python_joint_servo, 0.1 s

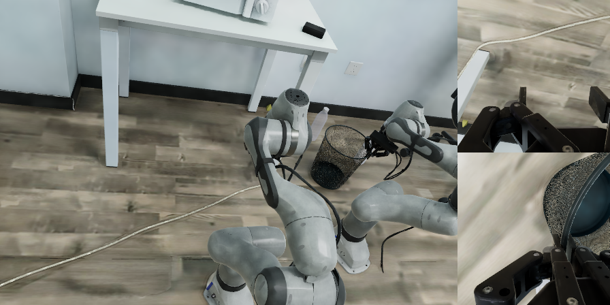R joints 10 -55 -50 -153 -36 108 54, 258 -536 255, 7 6 -100, 91 41 9, 8. L joints -15 -63 -9 -144 -9 100 -11, 265 151 464, 30 -12 -95, 15 99 -8, 70. Camera -394 794 1301, 56 -44 -70, -42 -88 22
right.servo_j([0.166, -0.963, -0.866, -2.663, -0.627, 1.882, 0.939])
right.gripper.move(0.008)
left.servo_j([-0.254, -1.092, -0.158, -2.507, -0.159, 1.750, -0.189])
left.gripper.move(0.070)

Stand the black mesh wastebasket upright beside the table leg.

right.servo_j([0.166, -0.963, -0.867, -2.664, -0.629, 1.882, 0.939])
right.gripper.move(0.049)
left.gripper.move(0.069)
